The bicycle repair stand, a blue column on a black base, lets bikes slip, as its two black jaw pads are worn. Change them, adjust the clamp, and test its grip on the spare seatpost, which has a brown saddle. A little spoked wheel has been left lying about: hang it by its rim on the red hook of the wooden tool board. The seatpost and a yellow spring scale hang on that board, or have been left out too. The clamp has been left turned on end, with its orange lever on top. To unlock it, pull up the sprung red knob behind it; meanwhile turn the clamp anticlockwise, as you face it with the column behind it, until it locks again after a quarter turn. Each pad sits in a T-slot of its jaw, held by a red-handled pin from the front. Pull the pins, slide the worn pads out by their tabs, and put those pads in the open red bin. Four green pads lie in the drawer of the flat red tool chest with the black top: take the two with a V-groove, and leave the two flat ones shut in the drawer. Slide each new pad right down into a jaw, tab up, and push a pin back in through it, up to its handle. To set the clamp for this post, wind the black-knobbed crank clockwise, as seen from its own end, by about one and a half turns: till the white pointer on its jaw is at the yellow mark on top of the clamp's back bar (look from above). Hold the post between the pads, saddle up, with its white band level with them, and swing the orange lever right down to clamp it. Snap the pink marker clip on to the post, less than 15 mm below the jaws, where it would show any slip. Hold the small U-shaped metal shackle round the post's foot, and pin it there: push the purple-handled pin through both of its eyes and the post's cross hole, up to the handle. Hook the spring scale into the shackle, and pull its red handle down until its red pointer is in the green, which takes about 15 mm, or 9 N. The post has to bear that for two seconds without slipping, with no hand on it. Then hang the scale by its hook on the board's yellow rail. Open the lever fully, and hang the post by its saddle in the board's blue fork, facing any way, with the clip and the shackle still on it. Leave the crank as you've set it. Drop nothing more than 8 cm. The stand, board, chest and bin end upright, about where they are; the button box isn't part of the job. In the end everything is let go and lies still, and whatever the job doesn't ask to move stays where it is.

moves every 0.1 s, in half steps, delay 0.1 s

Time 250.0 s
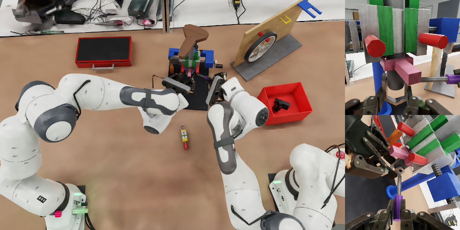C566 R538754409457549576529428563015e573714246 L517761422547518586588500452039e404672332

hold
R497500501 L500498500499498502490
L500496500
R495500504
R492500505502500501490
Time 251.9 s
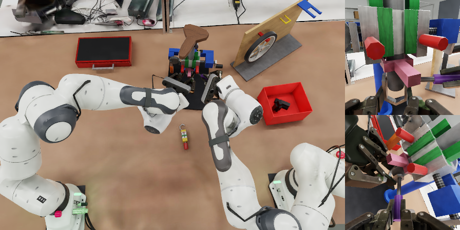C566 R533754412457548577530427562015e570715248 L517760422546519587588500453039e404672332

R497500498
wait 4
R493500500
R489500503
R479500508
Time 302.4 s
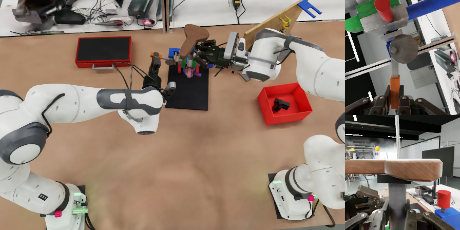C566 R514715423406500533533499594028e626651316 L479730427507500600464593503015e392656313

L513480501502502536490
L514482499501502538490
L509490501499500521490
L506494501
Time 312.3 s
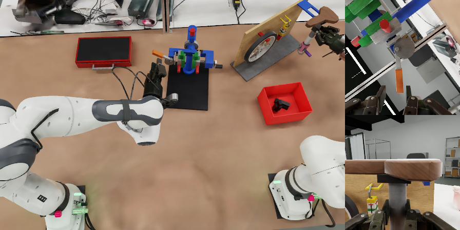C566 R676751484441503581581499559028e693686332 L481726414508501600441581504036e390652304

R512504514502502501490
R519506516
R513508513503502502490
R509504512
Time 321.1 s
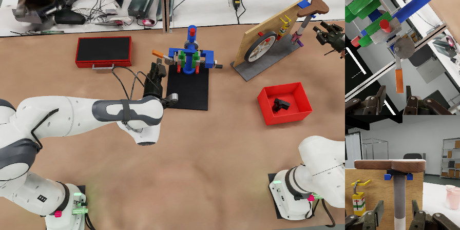C566 R682754489443503582582498557051e694691336 L481726414508501600441581504036e390652304

done
